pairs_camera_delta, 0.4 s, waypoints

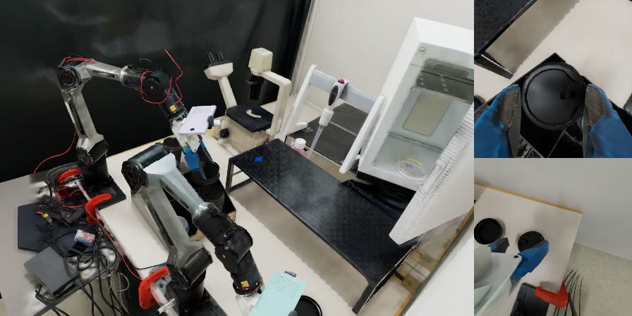R 78 438 761, 35 89 29, -55 45 -70, 95. L -101 39 1027, 43 78 46, -17 57 -80, 76. Camera 847, 12 -79 -60

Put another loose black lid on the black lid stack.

R: position x=-4 y=+22 z=+18 rotation rx=+4.3 ry=-3.7 rz=+5.7 grip=+1 | L: position x=+19 y=+43 z=+13 rotation rx=+1.2 ry=-2.0 rz=+5.0 grip=-5
